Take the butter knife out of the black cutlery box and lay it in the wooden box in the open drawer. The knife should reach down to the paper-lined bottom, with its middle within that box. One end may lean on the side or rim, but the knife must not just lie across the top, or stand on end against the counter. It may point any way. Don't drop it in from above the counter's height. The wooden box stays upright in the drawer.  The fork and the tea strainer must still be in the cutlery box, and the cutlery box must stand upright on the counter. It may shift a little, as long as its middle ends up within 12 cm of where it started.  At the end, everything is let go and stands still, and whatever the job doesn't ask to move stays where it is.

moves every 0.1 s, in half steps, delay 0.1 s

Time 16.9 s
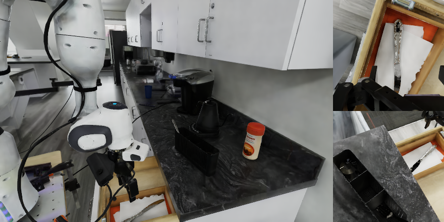C522 R467633372503600502441500580088e434466358

hold
hold
hold
hold
hold
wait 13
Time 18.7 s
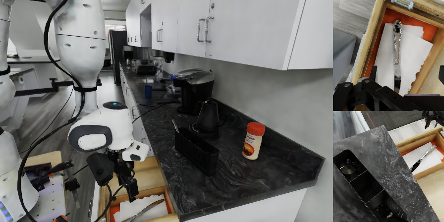C522 R467633372502600502441500581088e434466358

done
